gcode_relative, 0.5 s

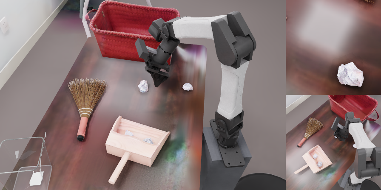R 217 -270 67, 50 10 -86, 9 -99 -6, 52. Camera 358 516 837, -8 -68 -73, -99 11 0

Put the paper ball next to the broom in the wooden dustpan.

G91 G1 X-2.5 Y-9.8 Z-3.5 A-0.1 B0.7 C-2.4 S51.8
